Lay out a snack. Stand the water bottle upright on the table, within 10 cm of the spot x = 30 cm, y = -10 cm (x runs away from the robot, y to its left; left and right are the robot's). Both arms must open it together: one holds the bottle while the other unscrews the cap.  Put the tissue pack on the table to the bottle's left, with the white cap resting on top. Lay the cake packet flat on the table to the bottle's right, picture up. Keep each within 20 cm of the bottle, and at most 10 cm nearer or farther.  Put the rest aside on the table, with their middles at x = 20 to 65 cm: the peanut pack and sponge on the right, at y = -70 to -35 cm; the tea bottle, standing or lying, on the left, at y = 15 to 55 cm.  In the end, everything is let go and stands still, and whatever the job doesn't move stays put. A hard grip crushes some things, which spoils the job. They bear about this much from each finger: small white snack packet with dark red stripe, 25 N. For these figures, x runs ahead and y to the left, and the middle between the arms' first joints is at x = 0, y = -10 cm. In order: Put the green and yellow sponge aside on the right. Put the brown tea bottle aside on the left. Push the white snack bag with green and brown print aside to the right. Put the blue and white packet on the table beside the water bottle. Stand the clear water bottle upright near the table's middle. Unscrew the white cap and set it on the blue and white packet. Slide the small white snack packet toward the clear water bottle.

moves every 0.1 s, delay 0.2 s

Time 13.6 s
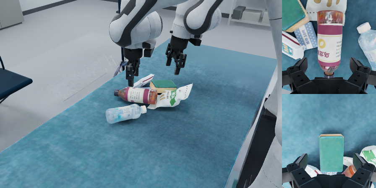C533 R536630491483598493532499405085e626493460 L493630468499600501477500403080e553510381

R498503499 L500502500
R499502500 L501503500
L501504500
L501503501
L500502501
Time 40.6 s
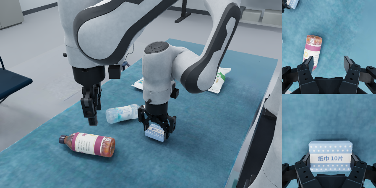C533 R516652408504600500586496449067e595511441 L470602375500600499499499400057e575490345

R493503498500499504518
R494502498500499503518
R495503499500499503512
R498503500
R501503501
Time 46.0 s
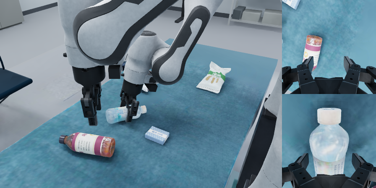C533 R485651435476597490534498406077e588518449 L470602375500600499499499400057e575490345

R502500501500501500460
R504499501500501500460
R504494500500501500460
R505489500500501500460
R506476500500502499490
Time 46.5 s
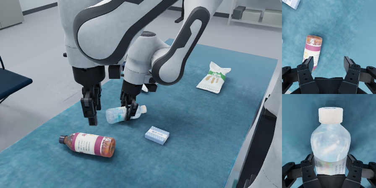C533 R485651435476597491534499406053e587518448 L470602375500600499499499400057e575490345

R507464500499502498490
R514449500497506492490
R521437499494510486490
R529436499491516479490
R536440499488521474490
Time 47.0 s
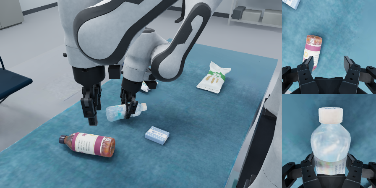C533 R486646435480597491532498405053e589516448 L470602375500600499499499400057e575490345

R541449499485524470490
R544457498484526467490
R540464497484524469490
R535468496486521472490
R523476494488516480490
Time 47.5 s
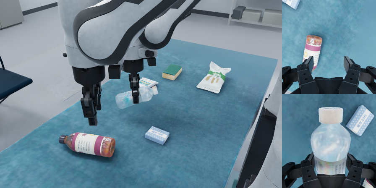C533 R498631436510597479502479402053e596510450 L470602375500600499499499400057e575490345

R514483492491512485490
R507488491493507491490
R504490491494504494490
R503489491495503496490
R503487492495502497490
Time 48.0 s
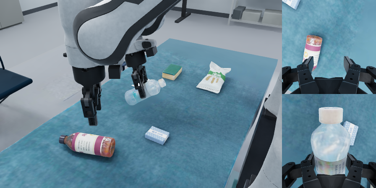C533 R505627436525592469481473406053e595510453 L470602375500600499499499400057e575490345

R503486493495502498490
R503485493495501498490
R503487495496501499490
R503490497
R503493498
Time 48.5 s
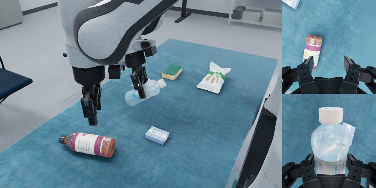C533 R505626435526590466478471407053e595511453 L470602375500600499499499400057e575490345

R503495498
R503497499
R503499499
R503501500
R503502500
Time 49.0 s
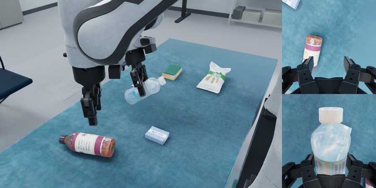C533 R505624434526589464478469408053e595510454 L470602375500600499499499400057e575490345

R503502501
R502501501
hold
hold
hold
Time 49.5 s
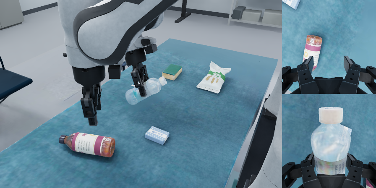C533 R506624434527589464478469408053e595510454 L470602375500600499499499400057e575490345

hold
hold
R499502500
R499502500
hold
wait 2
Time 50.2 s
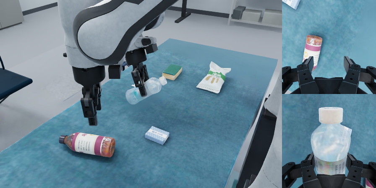C533 R506624434527589464478469407053e596510454 L470602375500600499499499400057e575490345

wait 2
R501497499499501497490 L503499503
R504495499498503495490 L506497505
R510495499496507489490 L515497512
R517496499494511484490 L523497518500498500500
R524497500491516476490 L535497527500497500500
R527500500489520471490 L545497534501496500500
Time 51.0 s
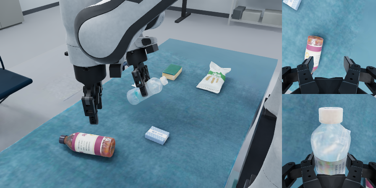C533 R508623433529587461474468409053e596510455 L471602377500600499499499400057e576490345

R529503500487523467490 L553497539501495500500
R528505500486524465490 L557496542501495500500
R529507499486524464490 L558496543502495500500
R531507498486524463490 L558496542502494500500
R536510497486523463490 L558497541502494500500
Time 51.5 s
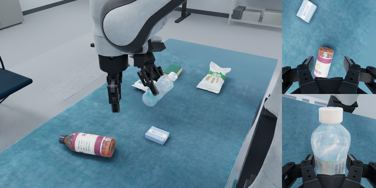C533 R521622433542567439441469425053e594513460 L486602390500600497501497400057e584489344

R543512497485523463490 L558497541502494500500
R545515497487520467490e489516511 L557498541502494500500
R544517497488517471490e490514506 L557497541502494500500
R532520497492512478490 L556497541502494500500
R521522495495507484490 L556497541502494499500
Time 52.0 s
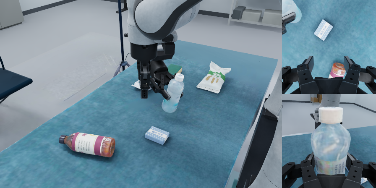C533 R535627432542537417414487451053e590519467 L505601406499600498505498400057e594489343

R510520494497503489490 L556497541502494499500
R504519494498500492490 L556497541502494499500
R503517497499499494490e485517489 L554498540502494499500
R503516499500499495490e486515488 L553498539501494499500
R502512500500499496490 L546498534501495499500
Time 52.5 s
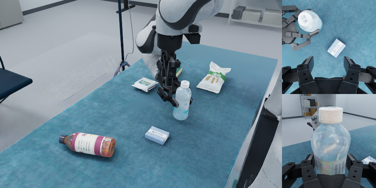C533 R543635431538526411408496460053e587522469 L524601421499600498510498401057e600489342

R501507500499498497490 L540497530502495499500
R501504500499498497490 L529495524502496498500
R501504500499498498490 L520494519502496498500
R501504500499498498490e490510489 L512494513502497498500
R501504500498498498490e490510489 L508495509502497498500
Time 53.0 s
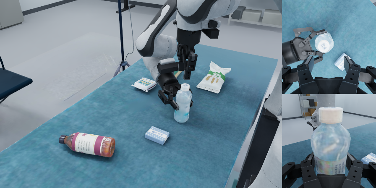C533 R543637431537526411408498461053e586524467 L539601432498600498513498401057e602490342

R501504500499498498490 L507496507502497498500
R500504500499498498490 L507496506502498498500
R499504500 L507496506501498498500
R499504501 L507497506501498498500
R500504500 L506497505
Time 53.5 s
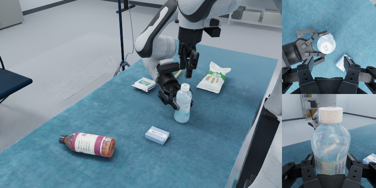C533 R544637431539525411409499459053e584525464 L540600433498600498514498401057e603490342

R500504500 L504498504
R500504500 L502499502
R500504500
R500504500
R500504500
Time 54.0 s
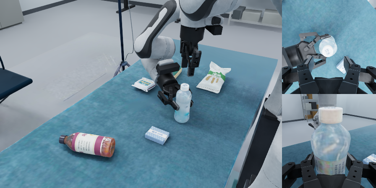C533 R543637431540523411409499459053e584526464 L542599434499600499516499401057e603490342

R500504500
R500504500
R500504500
R500504500
R500504500 L499507503
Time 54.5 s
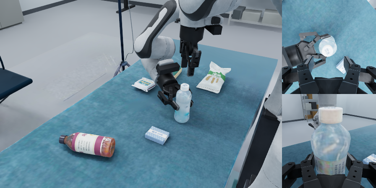C533 R543637431540523411409499459053e584526464 L542599434499600499516499401057e602490343

R500504500 L498514506
R500504500 L498529507501500499500
R500504500 L497542508
R500504500 L498545506
R500504500 L499543503
R500504500 L500534500
R500504500 L500526497
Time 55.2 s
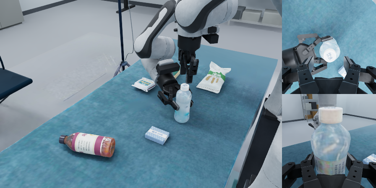C533 R543637431540523411409499459053e584526464 L542609436502600499517499401057e596489347

R500504500 L499516497500501503500
R500504500 L498509497500501504500
R500504500 L497505499500501504500
R500504500 L497503500501500504500
R500504500 L497503500501500504460
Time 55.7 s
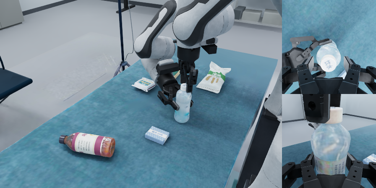C533 R543637431540523411409499459053e584526464 L542616435504600499517498401057e592489350

R500504500 L497502499501501504460
R500504500 L497502498500501503460
R500504500 L497501497500500502460
R500504500 L497499498500500501464
R500504500 L497498498500500501471
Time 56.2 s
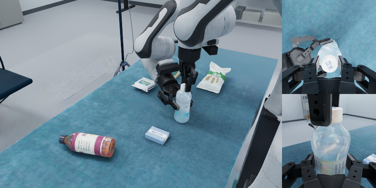C533 R543637431540523411409499459053e584526464 L542617435501600499516499401033e592489350

R500504500 L497498498500495501471
R500504500 L497498498500490501471
R500504500 L497498498500477501490
R500504500 L497498498500466501490
R500504500 L497498498500452500490
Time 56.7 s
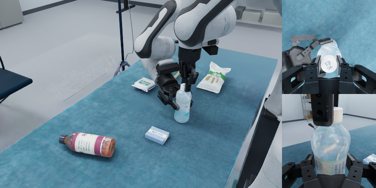C533 R543637431540523411409499459053e584526464 L542617435501600499522499403029e592489351

R500504500 L497498498500442500490
R500504500 L498498498500435500490
R500504500 L499497497500431499490
R501504500 L499497497500429499490
R500504500 L500497497500429498490
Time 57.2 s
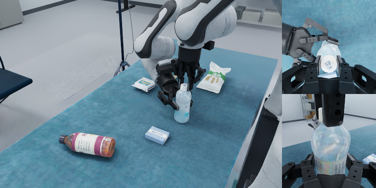C533 R543637431540523411409500459053e584526464 L542617435500600499577500436029e594489351

R500504501 L500497496500429498490
R500504501 L501497496500429498490
R500504501 L503497494500431498490
R501504501 L505498493500433497490
R501504501 L506495493500444497490
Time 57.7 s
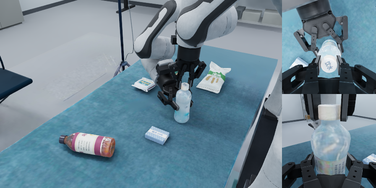C533 R543637431540523411409500459053e583526464 L541616435499600500598501521029e596490352

R501504501 L506490493499453497490
R501504501 L506484496499466497490
R500504501 L505479498499475497490
R500504501 L505481499499485497490
R500504501 L505485500499492498490
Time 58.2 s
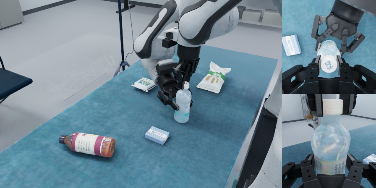C533 R543637431540523411409500459053e583526464 L541614435499600502566499575029e600490352

R500504501 L506489502499496497490
R500504501 L508492503499498497490
R500504501 L508493504500499497490
R500504501 L507493504500500497490
R500504501 L506494504
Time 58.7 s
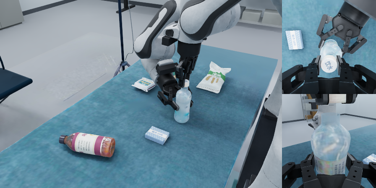C533 R543637431540523411409500459053e583526464 L541612434499600501558500581029e603490351

R500504501 L504495503
R500504501 L502497502
R500504501 L501499500
R500504501
R500504501
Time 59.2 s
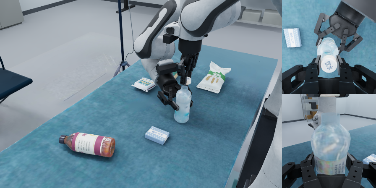C533 R543637431540523411409500459053e583526464 L542610435501600500558499582029e603491350

R500504501
R500504501
R500504501
R500504501
R500504501
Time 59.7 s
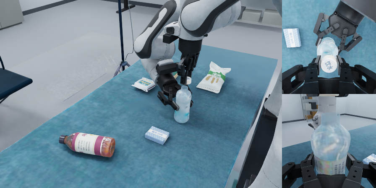C533 R543637431540523411409500459053e583526464 L543610435501600501558499581029e603491350

R500504501
R500504501
R500504501
R500504501 L495500495
R500504501 L491499492
R500504501501500501532 L478499481
R500504502501500501532 L467499472
R500504502501500501532 L455509463
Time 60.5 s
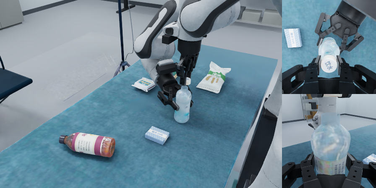C533 R543637431540523411409500459053e583526464 L541610433502600501559499581029e603490350

R500501502500500500525e498501492 L449518457
R499497502500500501516e498500491 L449533458
R499495502500500501507 L451546462
R498491504 L459559470
R497490508 L464568477
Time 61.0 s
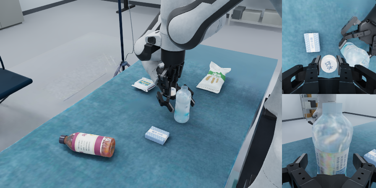C533 R544640432539525412409500459085e582527463 L525614419501600501558499582029e599490350

R494488516 L476569489
R492487522 L486568499
R486485536e496510509 L494556507502499497490
R481483548499499499500e494515514 L498544511502499498490
R472477561508496505500 L498532512502498499490
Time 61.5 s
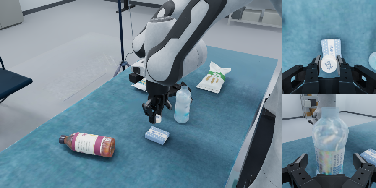C533 R541638435539526412409499460085e582527462 L515634408500600499560501580029e577491354

R464473567517492512500 L496525512
R459465568526488519460 L497520511
R455458567532485524460 L500519510
R452459566536484527463 L501515510
R451462565538484529473 L501511510
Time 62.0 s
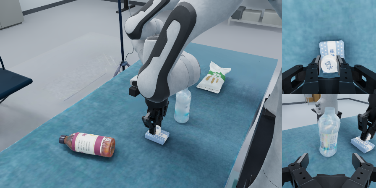C533 R528632457539545420412494454077e583527464 L515645408501600499559500581029e564494355

R451478567538485529482 L500508511
R452494570537486528492 L499506511
R454512572535486526500e504493481 L499505510502499500526
R457524572533487524500e497501484 L499505510502499500526
R465529565529489520500 L499504509502499500526
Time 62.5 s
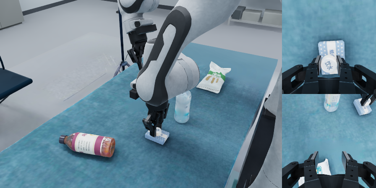C533 R506622482524588460426490434045e588518457 L515647408502600499559500581029e561495356

R471529558526490517500 L500503507501499500519
R483521545519493512500 L501502503500500500510
R492512534514495509500 L502500499
R500504522508498505500 L502494497
R505499515505499502500 L502488496
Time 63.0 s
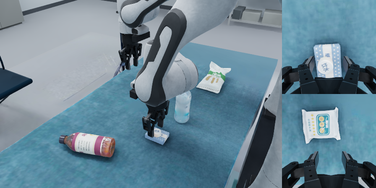C533 R491630502503600493437497422045e586520453 L516648410502600501558499581055e559496356

R507498510503500500500 L501473495
R508498508 L500459494
R508499507 L493438485
R508499507 L485422476498502502500
R508499506 L481420470498502502500
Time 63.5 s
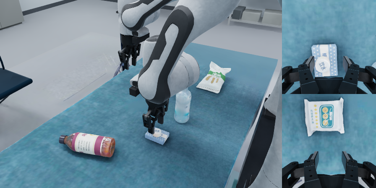C533 R489631505500600498439498421045e586521452 L516644412503600503557496582055e564495356

R506499503 L480423467498502502500
R504498500 L485441472498502501500
R503497498 L490458479
R501497498 L497477486
R500497498 L503489491500502498500
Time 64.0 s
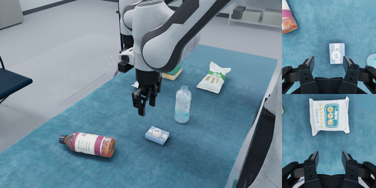C533 R491631507500600500439500421045e586521452 L507619406500600501557499582055e586490352

R500499498 L506496493500502498500
L506497493500502498500
R500501499 L506497493500502498500
R499502499 L506497493500502498500
L505496494
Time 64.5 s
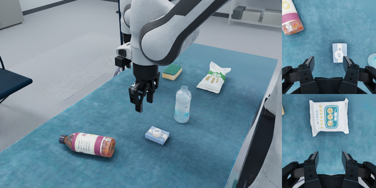C533 R491630506500600499439500421045e587519452 L505616405500600500557500582055e589489351

L504496495
L503497497
L503499498
L503501498
L502502499
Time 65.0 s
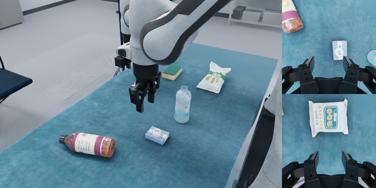C533 R491630506500600499439500421045e587519452 L506615403502600501558498581055e591489351

hold
hold
L498500501
L498500501
L498500501
